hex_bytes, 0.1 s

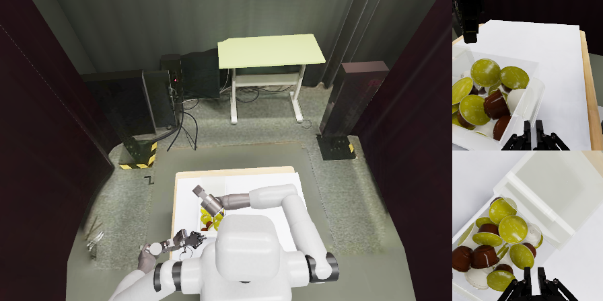R -67 1244 467, 4 96 27, 72 -22 66, 9. L -141 1330 345, 89 34 30, 32 0 -95, 7. Camera 1405, -1 82 57, 100 2 0

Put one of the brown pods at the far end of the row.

7E67CF8237F07F27F4A69800800800800800800FFF
